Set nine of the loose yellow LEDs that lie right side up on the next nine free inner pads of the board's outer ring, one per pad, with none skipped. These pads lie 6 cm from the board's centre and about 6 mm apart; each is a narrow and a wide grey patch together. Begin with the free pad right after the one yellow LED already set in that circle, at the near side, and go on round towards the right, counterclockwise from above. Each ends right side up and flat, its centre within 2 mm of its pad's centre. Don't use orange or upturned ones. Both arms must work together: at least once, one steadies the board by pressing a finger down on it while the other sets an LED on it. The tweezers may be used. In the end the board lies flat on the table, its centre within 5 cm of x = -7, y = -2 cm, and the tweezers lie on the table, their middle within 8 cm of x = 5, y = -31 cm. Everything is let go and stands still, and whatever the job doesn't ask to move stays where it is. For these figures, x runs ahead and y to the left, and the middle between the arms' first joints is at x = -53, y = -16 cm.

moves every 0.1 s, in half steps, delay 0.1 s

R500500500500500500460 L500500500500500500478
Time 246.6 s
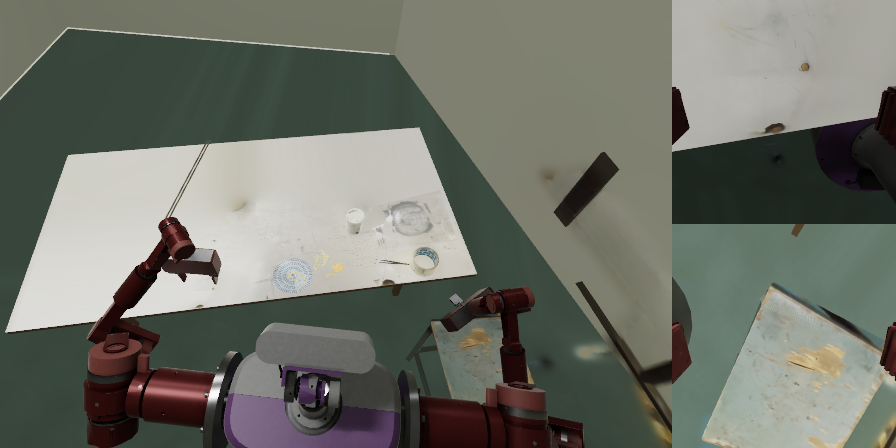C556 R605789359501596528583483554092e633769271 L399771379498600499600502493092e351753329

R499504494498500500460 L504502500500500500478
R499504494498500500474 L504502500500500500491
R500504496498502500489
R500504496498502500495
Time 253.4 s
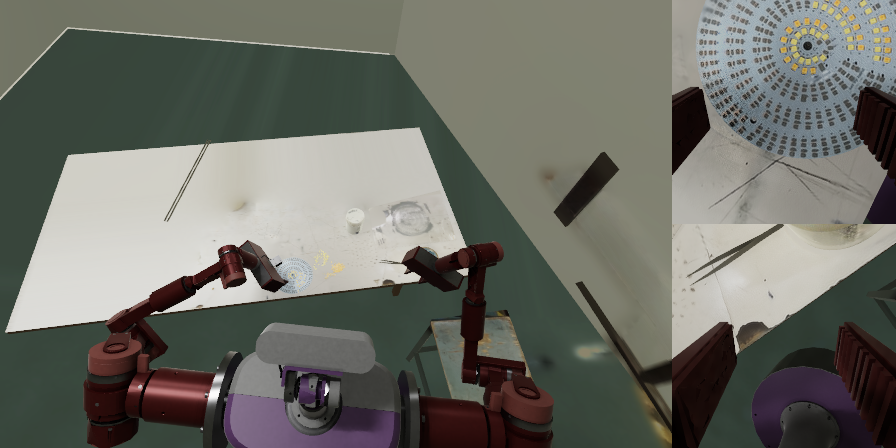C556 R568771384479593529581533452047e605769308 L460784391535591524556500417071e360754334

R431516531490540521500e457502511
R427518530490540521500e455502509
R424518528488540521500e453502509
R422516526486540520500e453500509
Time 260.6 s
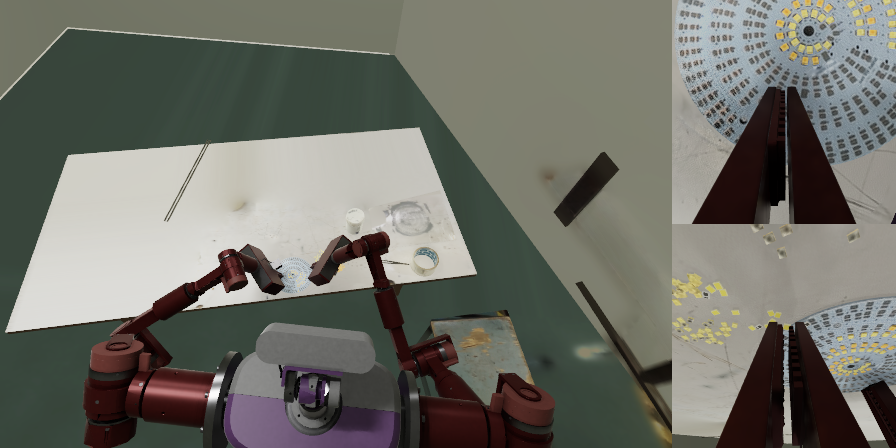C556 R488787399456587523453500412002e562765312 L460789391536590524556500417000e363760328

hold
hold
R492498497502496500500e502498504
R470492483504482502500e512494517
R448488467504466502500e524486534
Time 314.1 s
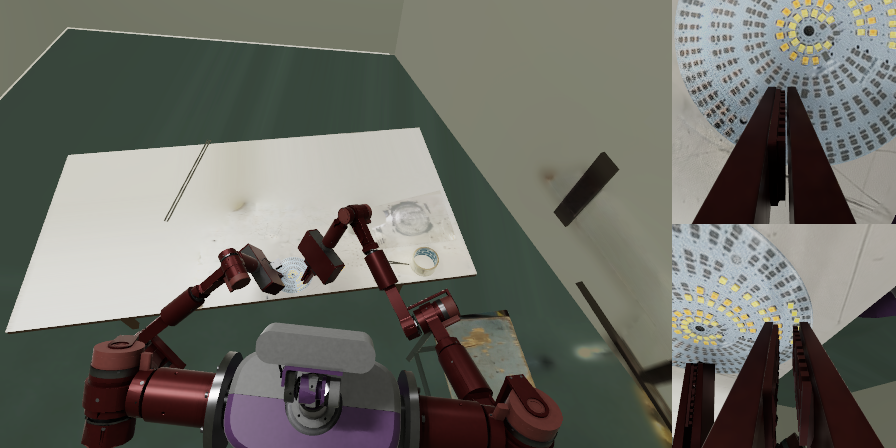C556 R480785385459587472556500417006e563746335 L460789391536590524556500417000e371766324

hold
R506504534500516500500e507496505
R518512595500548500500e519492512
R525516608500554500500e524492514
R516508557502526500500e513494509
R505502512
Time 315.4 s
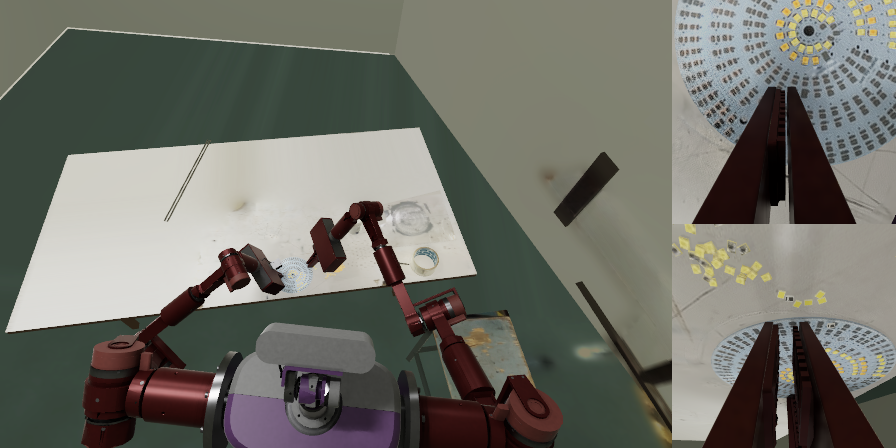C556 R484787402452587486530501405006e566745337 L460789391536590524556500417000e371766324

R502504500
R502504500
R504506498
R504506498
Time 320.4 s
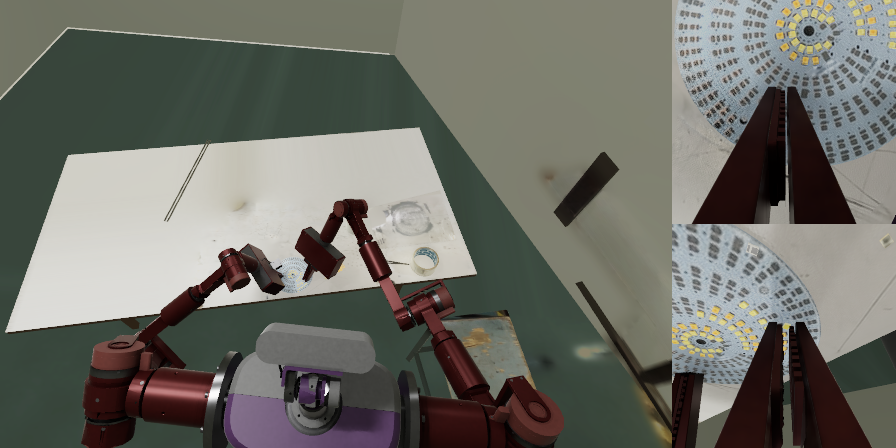C556 R480787385466587464574501432002e556738339 L460789391536590524556500417000e371766324

R498500496
hold
hold
hold
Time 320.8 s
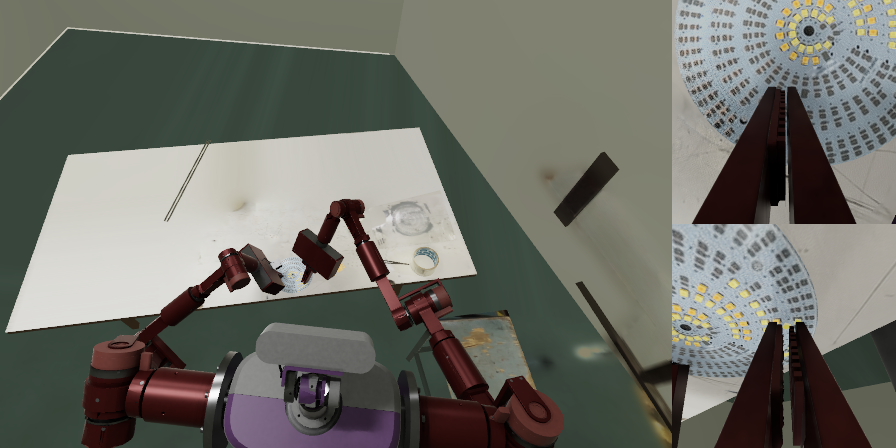C556 R480787385467587463574500433002e555737339 L460789391536590524556500417000e371766324

R502500500
R502502500
R502504500
R502504498 L498502500
R502504498
R502506500
R502506500
R504504498 Le513508493
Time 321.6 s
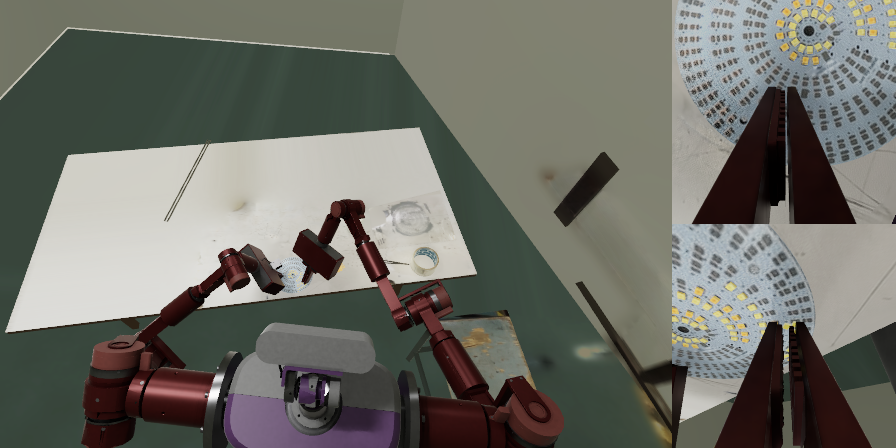C556 R480788385467587463574500433002e555738338 L460789391536590524556500417000e371766323

R502504498 L498502498e513510491
hold
hold
hold
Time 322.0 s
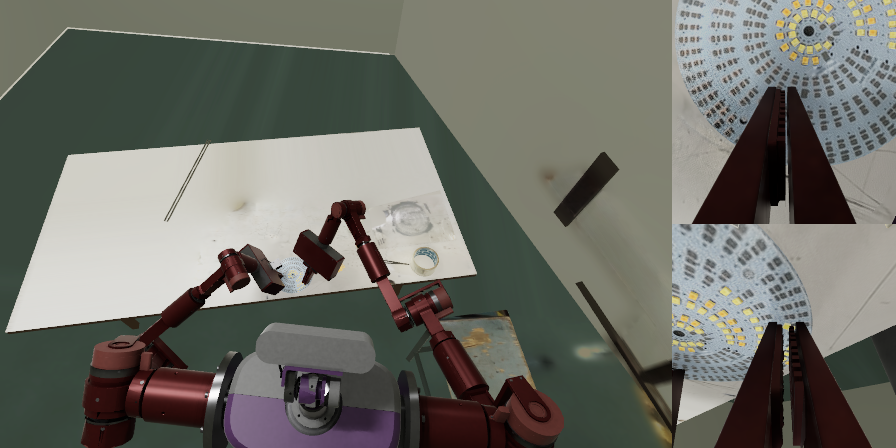C556 R481788385466587463574500433002e556738338 L460789391536590525556500417000e372767322

hold
R504502500
R506502497
R504502498
R500504500
R500502500500500500514
R500500500500500500506
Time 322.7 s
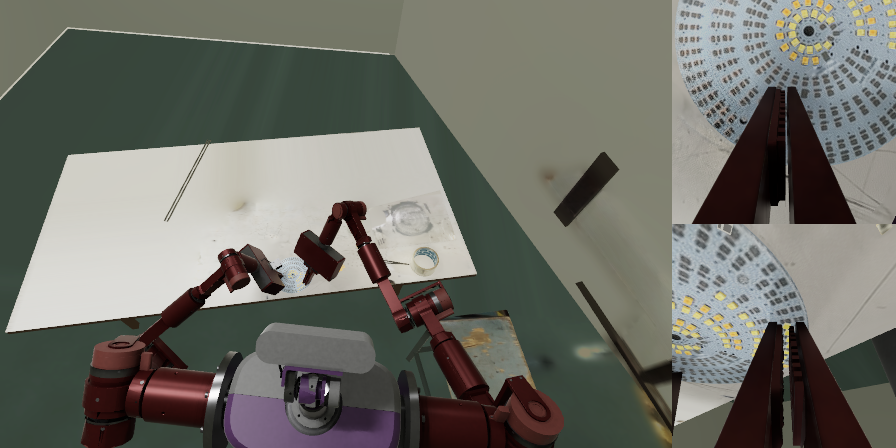C556 R481788385466587463574501433006e556739338 L460789391536590525556500417000e372767322

hold
hold
hold
hold
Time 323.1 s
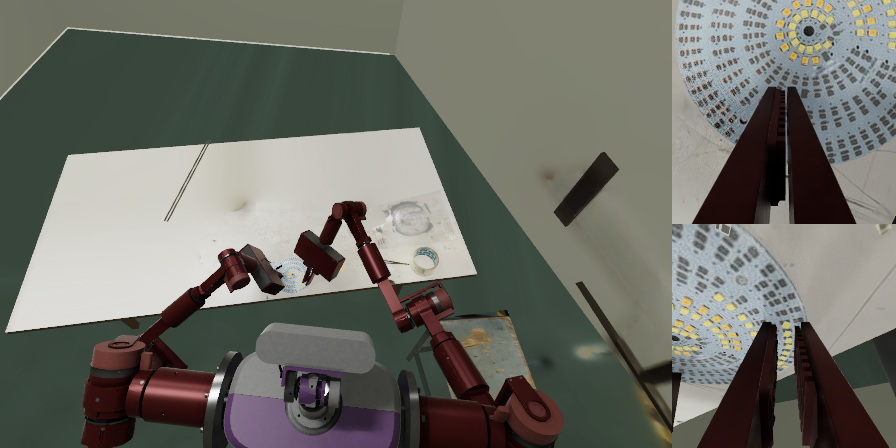C556 R481788385466587463574500433007e556740337 L460789391536590525556500417000e372767322

hold
R498494500
R496488500
R497484506500516500500
R499482510500532500500
R501486510500536502500
R501486510500536500500
R500492504500522500500
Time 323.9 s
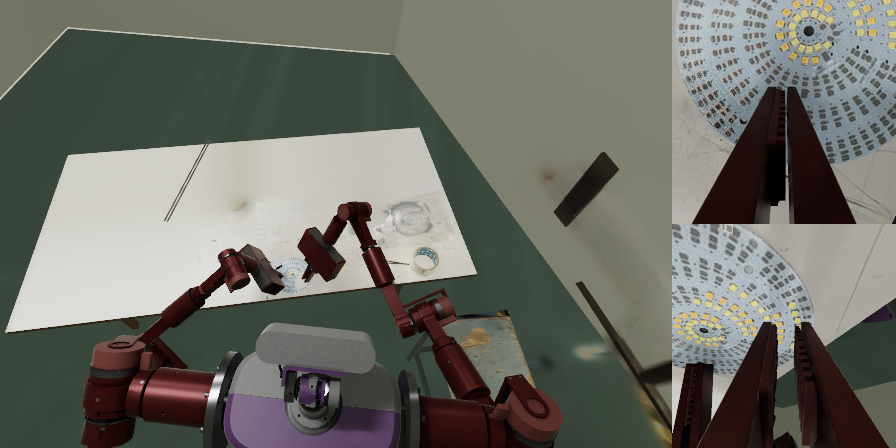C556 R481784387459587472555500417007e558744335 L460789391536590525556500417000e372767322

hold
hold
hold
hold
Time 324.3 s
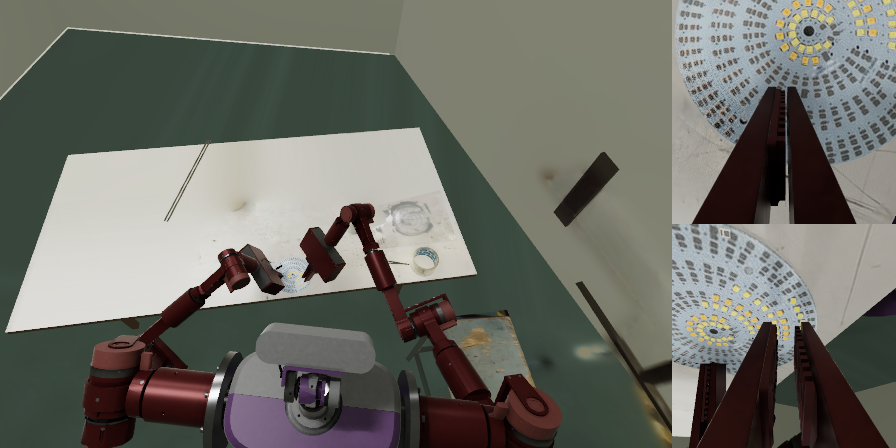C556 R481784387458587474553500415007e559745334 L460789391536590525556500417000e372767322

R504504516e503492508
R513514551500504500500e505470526
R522518576500506500500e508456537
R519512562500506500500e507462531
R509504527e503482514
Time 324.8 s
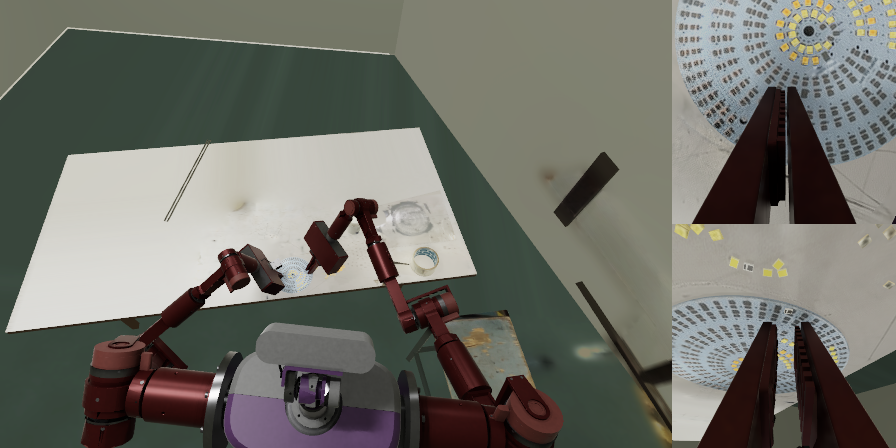C556 R485787399457587476550500413007e560741338 L460789391536590525556500417000e372767322

R503500506
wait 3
R500502500
R502504500
R502504498
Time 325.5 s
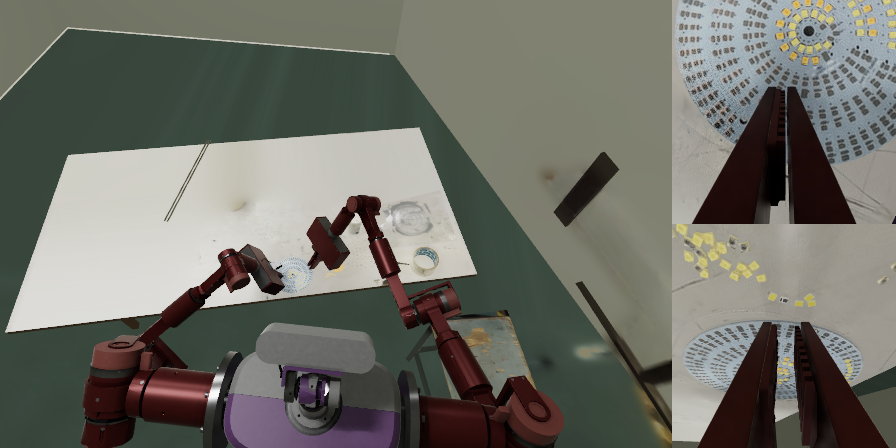C556 R485787400457587476549500413007e561739340 L460789391536590525556500417000e372767322

R502504498
R502504498
R502504500
R502504500
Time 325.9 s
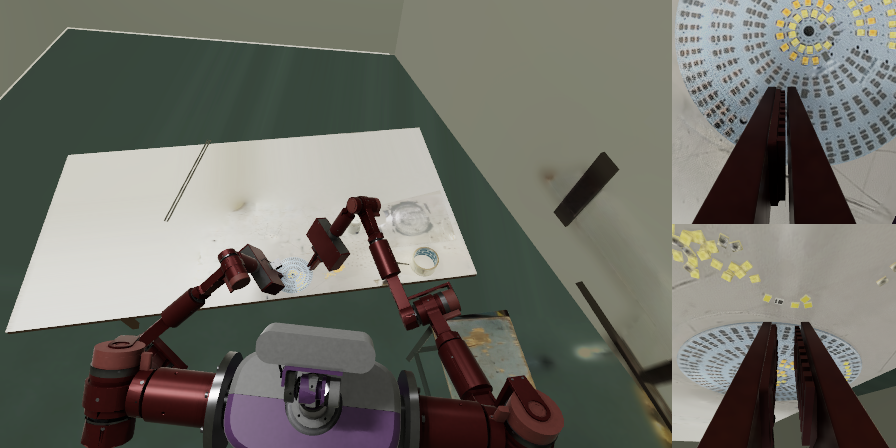C556 R485788399457587476549500413007e561739339 L460789391536590525556500417000e372767322

R502504500
R502504500
hold
hold
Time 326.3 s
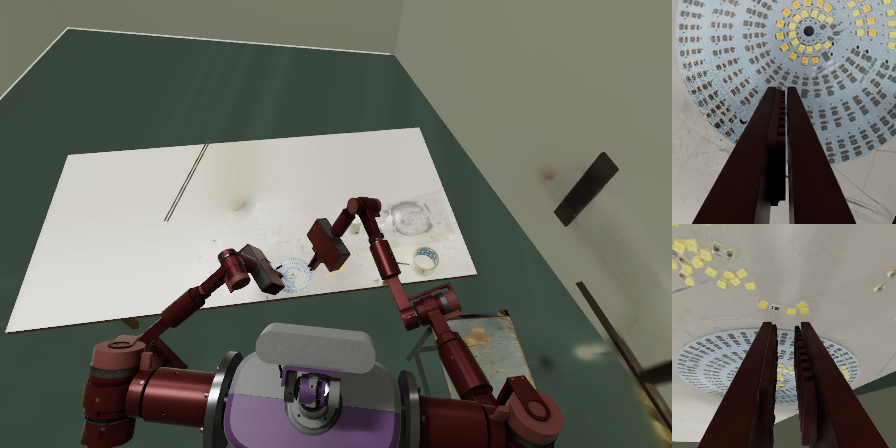C556 R485789399457587476549500413007e561740339 L460789391536590525556500417000e372767322

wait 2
R502502498
R502502498
R504504496
R504502496
R502504498
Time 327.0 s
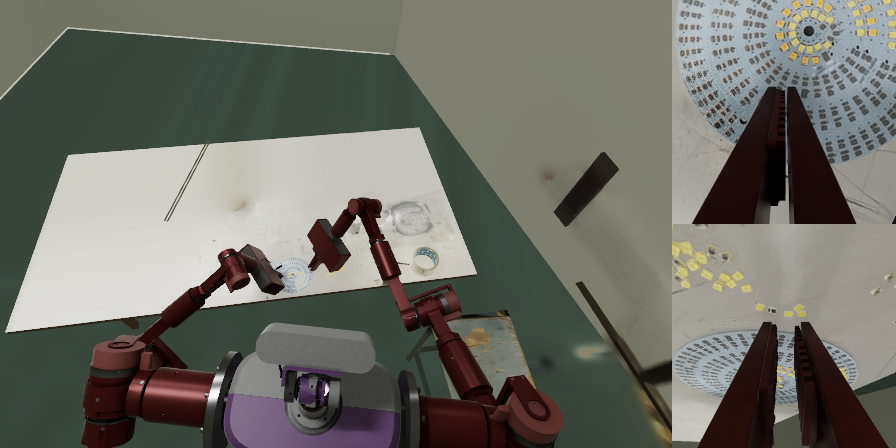C556 R486789399456587476549501413007e561741339 L460789391536590525556500417000e372767322

R502504500
R502502502
R502500504
R502498504
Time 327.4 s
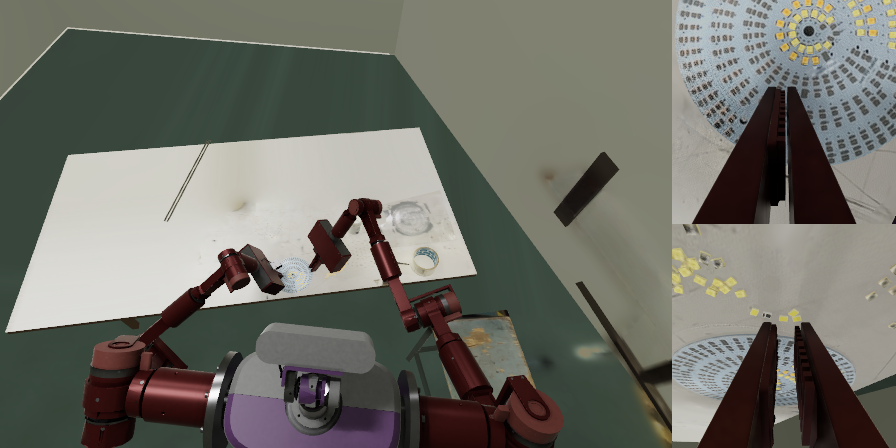C556 R486789399456587476549500413007e562741338 L460789391536590525556500417000e372767322

R504498502
R504500502
hold
hold
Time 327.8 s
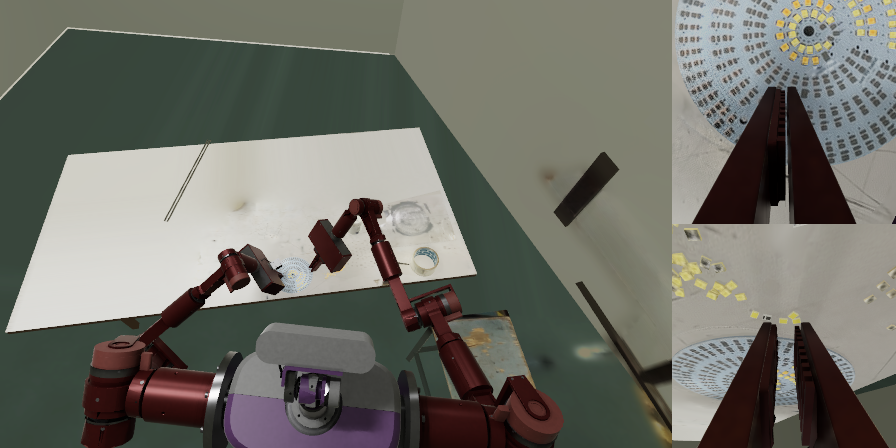C556 R487789399456586475549500413007e562741339 L460789391536590525556500417000e372767322

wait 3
R504500502
R506500503
R504500502
R502502500
R500502500500500500495
R500500500500500500495
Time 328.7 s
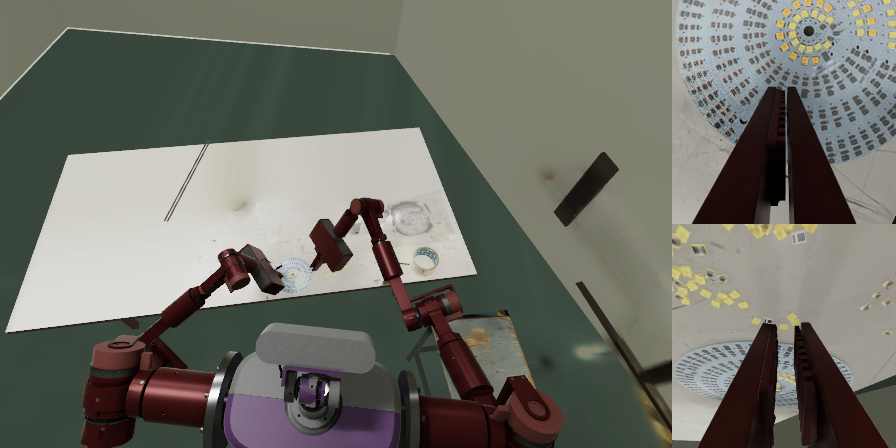C556 R487789399456586475550500413004e562741339 L460789391536590525556500417000e372767322

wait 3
R498494502500500500508
R496488502
R496484498500484500500
R497482492500468500500
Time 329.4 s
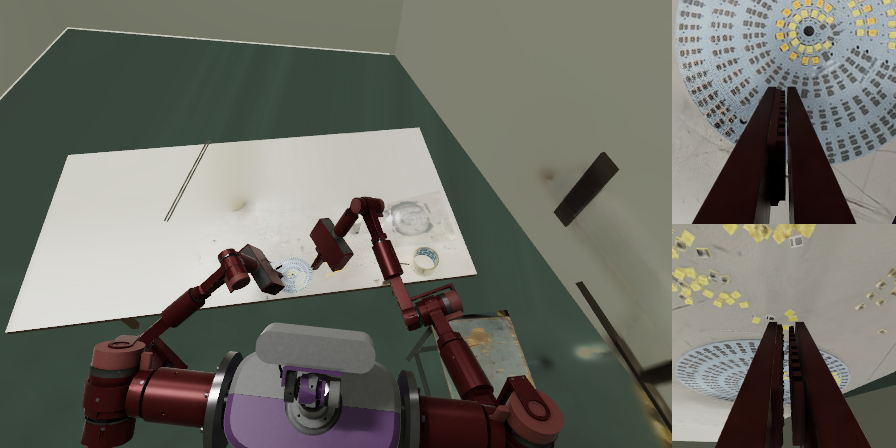C556 R488788400458587474553500415002e562739340 L460789391536590525556500417000e372767322

R498488496500480500500
R498496500
hold
hold
